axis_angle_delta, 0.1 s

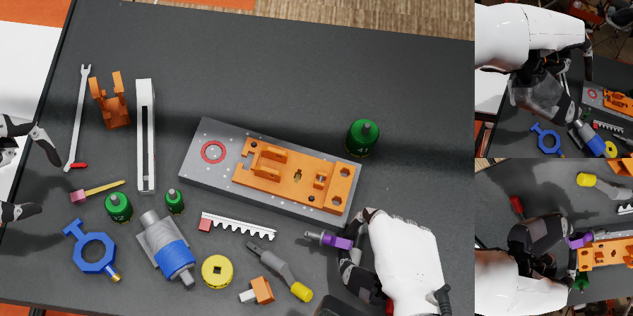R 304 -132 73, 29 47 -84, 96 -14 25, 11, tips 11 89 181, 0 117 179, -11 82 116, -28 85 117, -46 87 119. L 279 189 216, -2 -76 -65, -95 22 -23, 40, tips 6 -73 186, -4 -132 182, -16 -84 118, -33 -83 117, -51 -87 118. Camera 93 -33 765, 40 6 -91, 14 -99 0

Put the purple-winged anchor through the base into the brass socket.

right position: 1.2 0.6 0.5; rotation: -0.53 -0.28 0.80 12.0; gripper: 0.0; thumb: 0.0 0.0 0.0; index: 0.0 0.0 0.0
left gripper: 3.9; thumb: 0.0 0.1 0.0; index: 0.0 0.0 0.0
